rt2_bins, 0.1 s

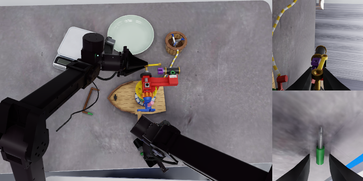R 155 -10 16, -17 26 -95, -83 -55 0, 26. L 445 -15 140, 4 -98 -21, 4 -21 98, 15. Camera 148 13 748, 32 0 -95, 0 -100 0

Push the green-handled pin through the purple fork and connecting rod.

0 128 128 128 128 128 128 255 128 128 128 128 128 128 255
